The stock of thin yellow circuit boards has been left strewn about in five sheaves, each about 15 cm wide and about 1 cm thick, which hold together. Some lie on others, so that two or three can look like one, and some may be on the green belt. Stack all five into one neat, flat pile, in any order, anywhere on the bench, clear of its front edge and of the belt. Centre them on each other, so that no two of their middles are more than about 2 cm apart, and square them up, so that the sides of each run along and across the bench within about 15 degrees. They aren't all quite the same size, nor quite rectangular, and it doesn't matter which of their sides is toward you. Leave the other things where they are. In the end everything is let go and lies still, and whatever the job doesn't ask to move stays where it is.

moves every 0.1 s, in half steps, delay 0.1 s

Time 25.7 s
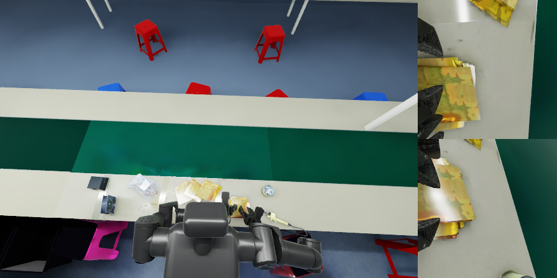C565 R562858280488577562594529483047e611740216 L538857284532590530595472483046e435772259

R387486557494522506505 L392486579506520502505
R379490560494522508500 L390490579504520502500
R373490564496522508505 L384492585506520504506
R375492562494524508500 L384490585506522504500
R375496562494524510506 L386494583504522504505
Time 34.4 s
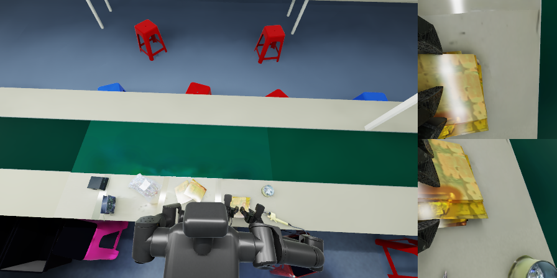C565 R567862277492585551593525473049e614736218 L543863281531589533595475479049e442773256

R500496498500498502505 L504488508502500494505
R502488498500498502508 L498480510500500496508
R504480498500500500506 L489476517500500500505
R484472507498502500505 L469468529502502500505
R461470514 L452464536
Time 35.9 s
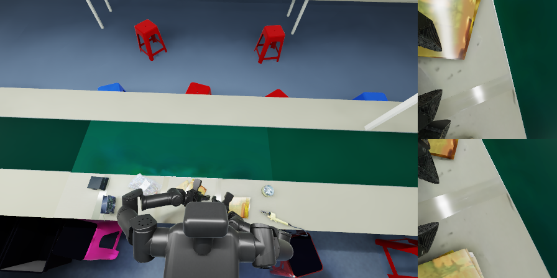C565 R514855294498589546587524457059e585765225 L489855302539589524588473460058e394753269

R372500542498508504500 L389494569506508502500
R382506539498508504500 L395500565506508502500
R407514530498506502500 L420510550504506502500
R431518523498506502500 L438516543504504504500
R463520512 L469516525
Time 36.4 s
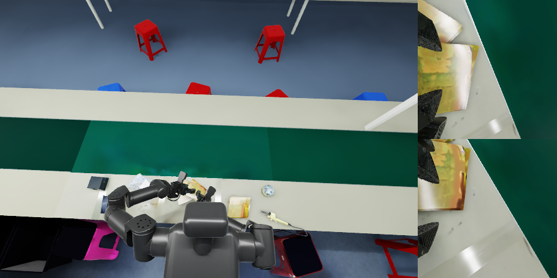C565 R487858303500590544583525451059e559774232 L465857314540589522584474452058e383742269

R482518505 L485516519
R498512502e499500516 L499506512
R500504500e505498514 L502500510
L504496510
L504494510
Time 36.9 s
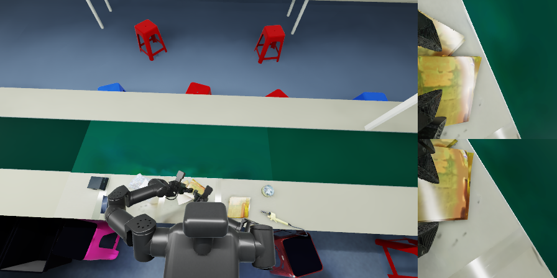C565 R483861304499590544582525449059e554774235 L461860315539589522584475452058e383742269

R504502500 L506494510
R504502500 L504494510
L504496510
L502496508
L502498506
L500498504
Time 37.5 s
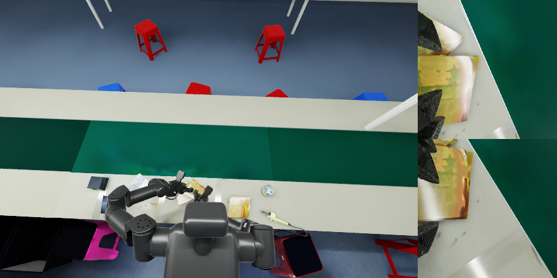C565 R484861304500590544583525449059e554774235 L461859316539589522584475452058e384742269

hold
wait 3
R504508496500498500494 L496510500498498498494
R506518494500496500494 L494518500498498498494
R510528490500494500489 L490528498498496500489
R507530488500494500492 L492534494498496498492
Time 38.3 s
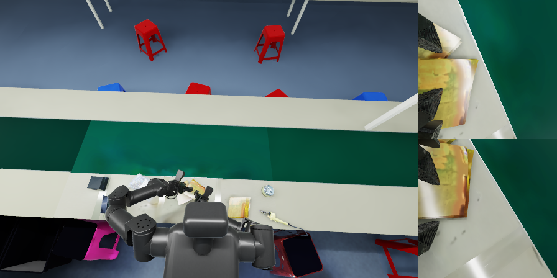C565 R484863304499590544583525451054e555774235 L461861317540589523584475453054e384743269

R506524490498496498495 L496528492498498498494
R500518494e501498514 L498522490
R496508500e499498516 L502514492
R496504504 L500512492
R498504500 L500508492
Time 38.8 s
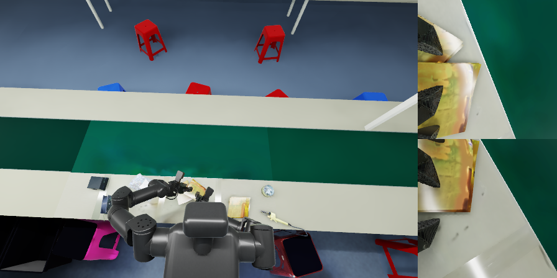C565 R485867302498590544585525453048e555774237 L460865318540588524585474454047e386745269

R500504498 L500508492
R500504498 L500508492
R500504498 L500508492
R500504498 L500508492
R502504496 L500508492
R502504496 L500508492
R502504496 L500508492
R498504498 L502506490
R494502500 L505504488
R488498503 L511500483
R484494505 L517498481
R480492507 L521498477
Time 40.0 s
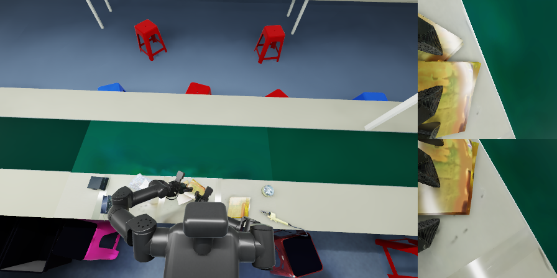C565 R484867303499590544585524453048e554774237 L461865317540589524585474454047e386745269

R480490509 L519500479
R484482507e501498518 L515490481
R482472507e507498520 L517480479
R482448511504498504500 L515458483
R484432511504498504500 L517440485
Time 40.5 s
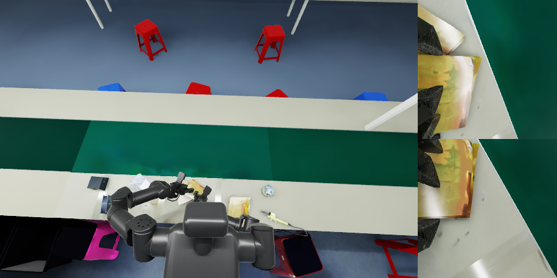C565 R483864303500591542585522452048e554773240 L462862315538589525586476455047e385744268

R484436511504498504500 L517444487
R484450511504498506500 L517456487
R486468509504498506500 L517476485
R486482509 L517490485
R486488507 L517498483
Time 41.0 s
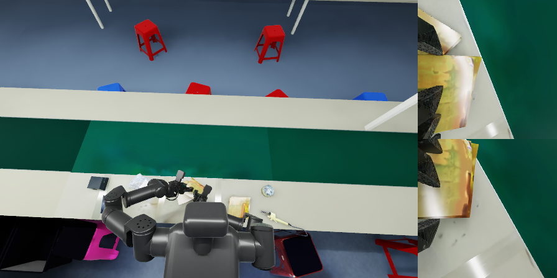C565 R483855303499590543585523452049e558773241 L462853316538589525586476455047e381740268

R486490507 L517498483
R486490507 L517498483
R486490507 L517498483
R486490507 L517498483
R486490507 L517498483
R496490504 L527498479
R508488500502496502500 L539498474496498496500
R534490490502492502500 L566498463496494496500
R551492484502488502500 L586498452496494494500
R577496476500486502500 L611496441496492492500
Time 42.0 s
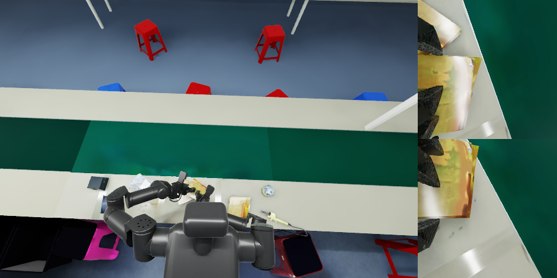C565 R489854302498590543586523455049e565771240 L468853314536589527588477459047e383743268

R589492474500484502500 L621496434494490492500
R601492471502484502500 L633494428494490492500
R599492471502484502500 L633494430496488492500
R601494467502484500500 L635494426494488492500
R599492469502482502500 L631496428494490492500
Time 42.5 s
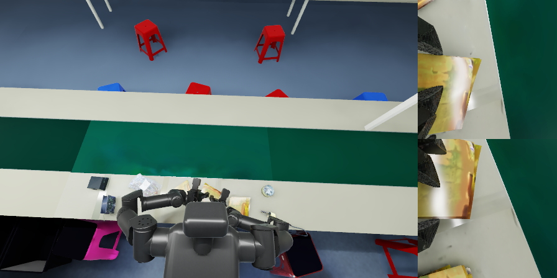C565 R515855294494591542592522466049e591761235 L493852304532589532593477471048e397756267

R599492467500482502500 L633496428496490492500
R597492470502484502500 L631496428496490492500
R595492468502484502500 L631496428494490492500
R595492466500482502500 L629496430496488492500
R591494468500482504500 L627496432496488492500
